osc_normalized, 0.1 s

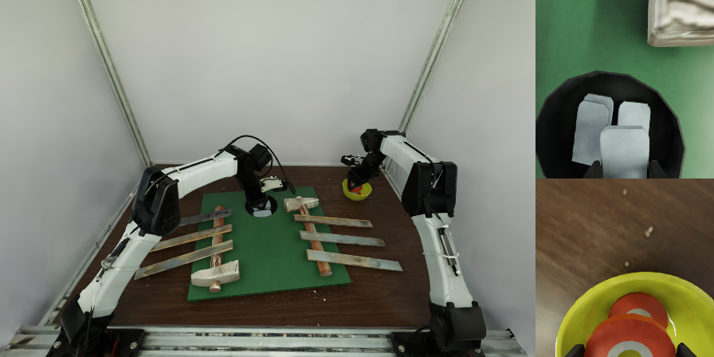R 539 -351 63, 20 12 -97, 52 -85 0, 56. L 420 27 68, 18 -27 -95, -97 -23 -12, 29. Camera -167 7 665, 77 0 -63, 1 -100 1

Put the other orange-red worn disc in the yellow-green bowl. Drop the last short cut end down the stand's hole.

[-0.002, 0.002, -0.022, 0.000, 0.009, 0.000, 0.12, 0.000, 0.000, 0.000, 0.000, 0.000, 0.000, 0.74]
